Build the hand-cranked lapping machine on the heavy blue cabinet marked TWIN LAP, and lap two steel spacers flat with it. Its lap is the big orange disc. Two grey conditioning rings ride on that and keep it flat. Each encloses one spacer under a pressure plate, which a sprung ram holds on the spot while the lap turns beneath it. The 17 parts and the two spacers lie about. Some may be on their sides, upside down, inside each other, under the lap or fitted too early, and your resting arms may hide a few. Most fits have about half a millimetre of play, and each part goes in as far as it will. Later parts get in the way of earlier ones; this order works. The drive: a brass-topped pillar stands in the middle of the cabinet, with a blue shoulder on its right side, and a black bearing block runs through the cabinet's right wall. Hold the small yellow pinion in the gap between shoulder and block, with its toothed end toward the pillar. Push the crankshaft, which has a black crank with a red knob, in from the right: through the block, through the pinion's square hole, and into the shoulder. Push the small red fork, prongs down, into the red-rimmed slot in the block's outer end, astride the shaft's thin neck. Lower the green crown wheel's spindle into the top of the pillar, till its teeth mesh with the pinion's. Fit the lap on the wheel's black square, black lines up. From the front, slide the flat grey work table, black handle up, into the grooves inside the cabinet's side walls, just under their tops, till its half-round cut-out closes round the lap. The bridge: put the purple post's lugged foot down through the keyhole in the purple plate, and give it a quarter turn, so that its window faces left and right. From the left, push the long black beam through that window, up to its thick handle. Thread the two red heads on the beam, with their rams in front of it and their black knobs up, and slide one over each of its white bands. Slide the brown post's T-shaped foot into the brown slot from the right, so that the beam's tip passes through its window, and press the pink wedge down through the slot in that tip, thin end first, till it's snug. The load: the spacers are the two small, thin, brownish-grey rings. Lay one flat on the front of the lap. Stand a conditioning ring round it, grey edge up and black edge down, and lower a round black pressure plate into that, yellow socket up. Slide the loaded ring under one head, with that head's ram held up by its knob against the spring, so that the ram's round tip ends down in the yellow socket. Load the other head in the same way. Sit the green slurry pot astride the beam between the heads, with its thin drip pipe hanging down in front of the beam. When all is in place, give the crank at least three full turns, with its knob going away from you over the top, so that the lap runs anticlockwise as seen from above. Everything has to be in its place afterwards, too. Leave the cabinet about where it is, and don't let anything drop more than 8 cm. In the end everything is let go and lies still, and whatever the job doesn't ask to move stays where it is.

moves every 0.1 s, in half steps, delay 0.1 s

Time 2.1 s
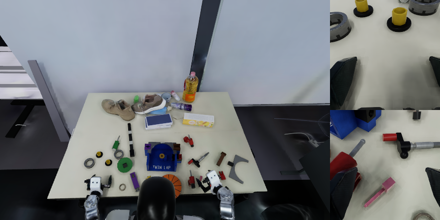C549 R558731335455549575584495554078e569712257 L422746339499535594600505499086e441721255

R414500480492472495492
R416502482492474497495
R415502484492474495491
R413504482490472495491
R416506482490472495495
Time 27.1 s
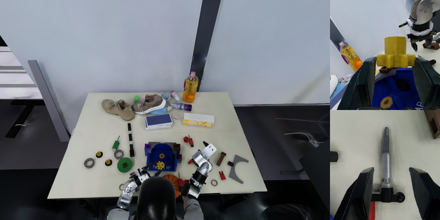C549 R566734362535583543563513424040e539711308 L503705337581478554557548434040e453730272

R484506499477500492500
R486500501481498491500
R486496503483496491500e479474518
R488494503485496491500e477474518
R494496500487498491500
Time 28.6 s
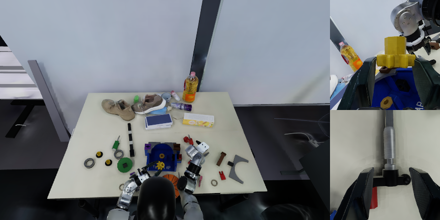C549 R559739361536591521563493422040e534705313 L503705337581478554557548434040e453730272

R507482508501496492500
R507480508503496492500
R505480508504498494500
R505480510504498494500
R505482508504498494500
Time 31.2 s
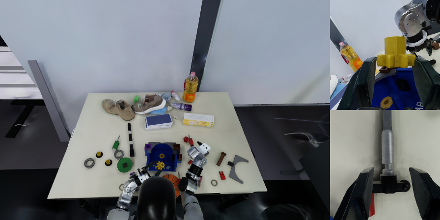C549 R561742361535590525563497423040e536706312 L503705337581478554557548434040e453730272

R514516521508494497500
R511508517504496496500
R511504513502496494500
R509496509502496494500
R508490505501498492500
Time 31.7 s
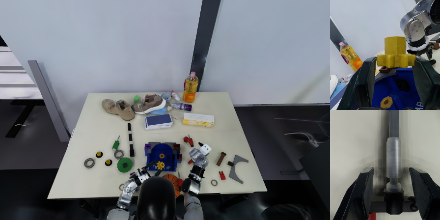C549 R563747364531590529564502424040e540707311 L503705337581478554557548434040e453730272

R506488506501498492460
R506488504501498492460
R504490506502498494474
R504490506502498494485
R504490506502496494485
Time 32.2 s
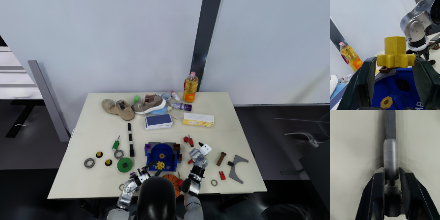C549 R563747364532590529564502423015e540707311 L503705337581478554557548434040e453730272

R504490504500496494485
R504490504500496494490
R504490504500496494490
R504484504502496494490
R504478504502496494490
R504464504502498494490
R504450506
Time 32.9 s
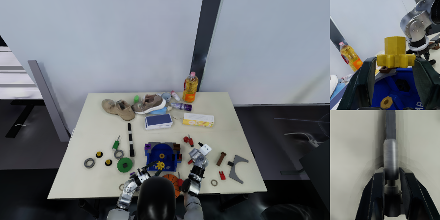C549 R563746363532590529565501424015e539707311 L503705337581478554557548434040e453730272

R501440512504498496490
R501438512504496496490e485468519
R503450510504496496490e485472515
R506460506501498492490
R512472503501500492490
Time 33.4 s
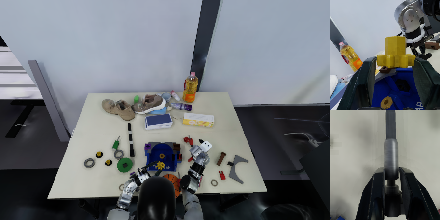C549 R562739364531591529565502424015e537703314 L503705337581478554557548434040e453730272

R506476506504498494490
R507476508504498494490
R507476510503498492490
R505478510503498492490
R507478510503498492490
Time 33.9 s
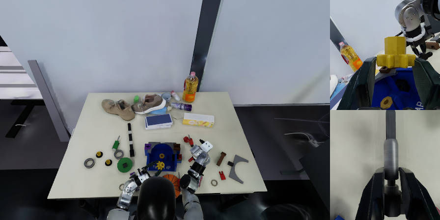C549 R563738363531591528565501424015e537703314 L503705337581478554557548434040e453730272

R507478510503498492490
R507478510503498492490
R507478510503498492490
R507476510505498492490
R507476510503498492490
R507476510503498492490
R507478508503496492490
R507478510503498492490
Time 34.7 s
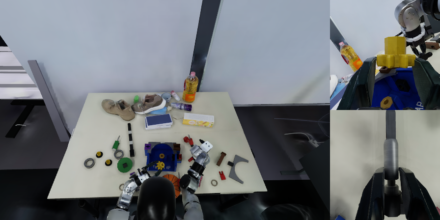C549 R563738363531591528564502424015e537703314 L503705337581478554557548434040e453730272

R507478510503498492490
R507480508503498492490
R507478510503498492490
R507478510503498492490
R507478508503496492490
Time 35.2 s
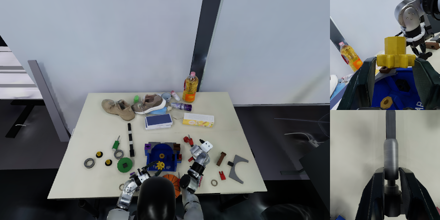C549 R563738364531591528564502423015e537703314 L503705337581478554557548434040e453730272

R507478510503498492490
R507478510503498492490
R507478508503498492490
R507478508503498492490
R507478510503496492490
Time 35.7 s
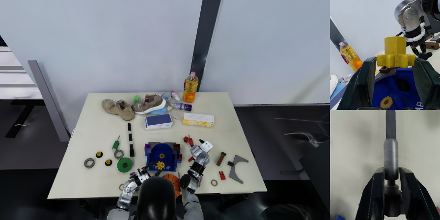C549 R562738363531591528564502423015e537703314 L503705337581478554557548434040e453730272

R507478510503496492490
R507480508503496492490
R507478508503498492490
R507478510503498492490
R507480508504498494490
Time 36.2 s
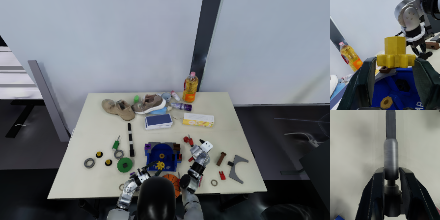C549 R563738363532591528564501424015e537703314 L503705337581478554557548434040e453730272

R507480510504498494490
R507478510503498492490
R507480508503498492490
R507478510503498492490
R505478510503498492490
R507480508503498492490
R507478510503498492490
R507478510504496494490
R507480508503496492490
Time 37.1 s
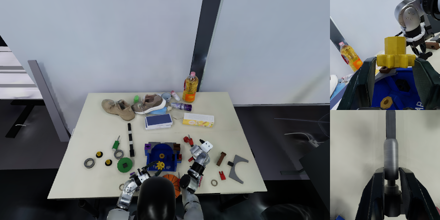C549 R563738363532591528564502423015e537703314 L503705337581478554557548434040e453730272

R507478510503498492490
R507478510503498492490
R507480508503498492490
R507478510503498492490
R507478510503498492490
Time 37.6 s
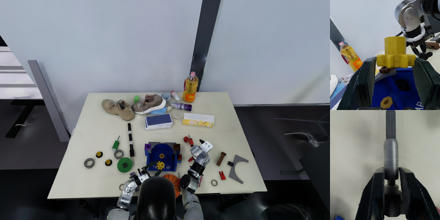C549 R563738363531591528564501423015e537703314 L503705337581478554557548434040e453730272

R507478508503498492490
R507478510503498492490
R507478510505498492490
R507478510503496492490
R507478510503498492490
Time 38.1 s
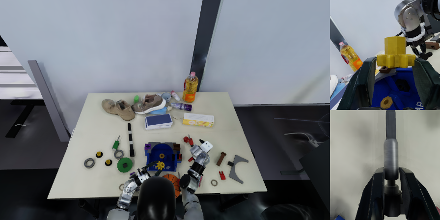C549 R563738363532591528564501423015e537703314 L503705337581478554557548434040e453730272

R507480508503498492490
R507478508504498494490
R507478510504498494490
R507480508504496494490
R507478510503498492490
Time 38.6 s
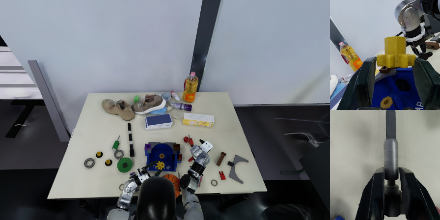C549 R563738363531591528564501423015e537703314 L503705337581478554557548434040e453730272

R507478510503498492490
R507478510503498492490
R505478510503496492490
R507478510503498492490
R507478510503498492490
R505478510505492492490
R505478510505488490490
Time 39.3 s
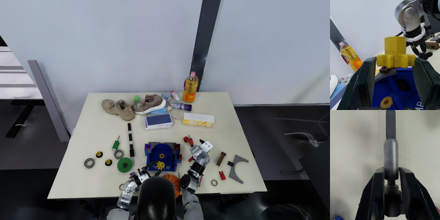C549 R563738363531591528564501424015e537703314 L503705337581478554557548434040e453730272

R505478510507478487490
R503480510507470485490
R503478510509460483490
R501476510509456481490
R499476510509452481490
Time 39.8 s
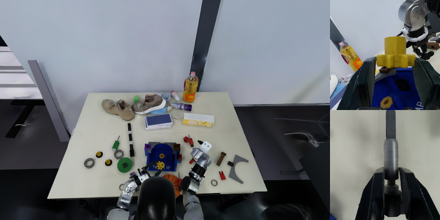C549 R563738363530589535577499436015e539705312 L503705337581478554557548434040e453730272

R497478512509450481490
R497478512511450483490
R485482513509448485490
R483482513509448485490
R481484511509446485490
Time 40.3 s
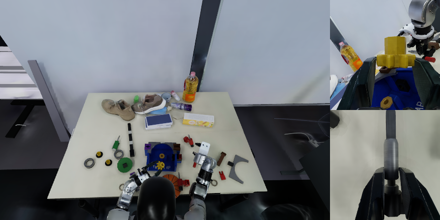C549 R564738363525584548593493464015e550709307 L503705337581478554557548434040e453730272

R487486509509448483490
R488488507507450483490
R486488507507452485490
R490492507507452485490e562460469
R490494505507452485490e556456470
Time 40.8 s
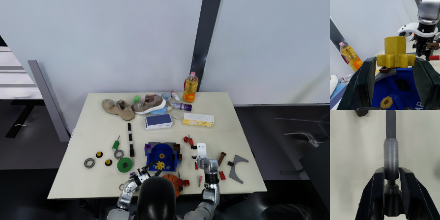C549 R562737364512580558599486499015e562706301 L503705337581478554557548434040e453730272

R494494504507454485490
R480500503505452490490
R496494506509456485490
R502490506511456485490
R498490506509454485490
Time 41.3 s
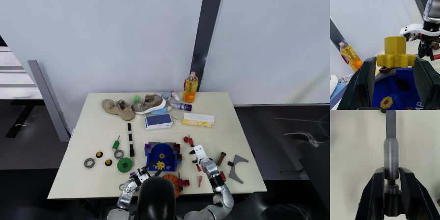C549 R560738363496578562592479533015e571698295 L503705337581478554557548434040e453730272

R505488508511456485490
R503488508509456485490
R505484510513456485490
R511486507511458483490
R509482509513456483490
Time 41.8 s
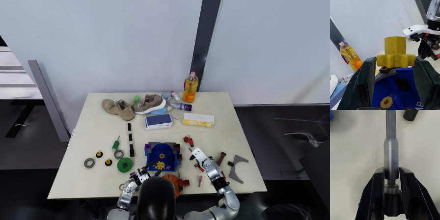C549 R558739362480577561574471561015e574694292 L503705337581478554557548434040e453730272

R509486507511458483490
R511482509513458483490
R511480511513458485490
R513480511513458485490
R513482511511458485490
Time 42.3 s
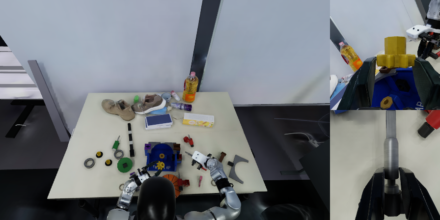C549 R558739362466577555547463580015e575693291 L503705337581478554557548434040e453730272

R509484509511456485490
R511484507511456485490
R508484505511462485490
R506484506511466485490
R500486506509476489490
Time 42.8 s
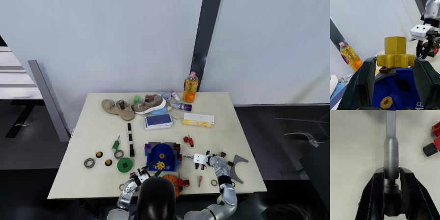C549 R557739362456578545514457589015e572694295 L503705337581478554557548434040e453730272

R497486508508482493490
R501486508506492496490
R499484510506498498490
R501484510
R503484510506502500490
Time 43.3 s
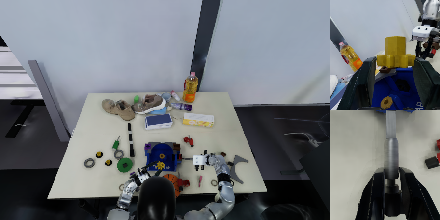C549 R554739362453579540501455589015e571694298 L503705337581478554557548434040e453730272

R507486510506504500490
R511486509
R509486509
R511486507
R511486509
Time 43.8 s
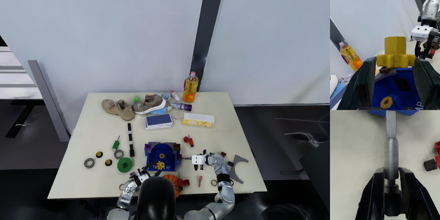C549 R553739362453578540501455589015e571694298 L503705337581478554557548434040e453730272

R511486509
R513486509
R511486509
R511486509
R509486509
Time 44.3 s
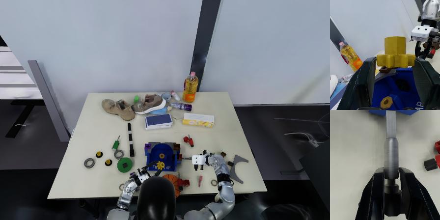C549 R554739362453578540501455589015e571694298 L503705337581478554557548434040e453730272

R511486509
R511486509
R511486511
R511486513
R511486513504502502490
R511484515506502502490
R513482515506502500490
R513482513506504500490
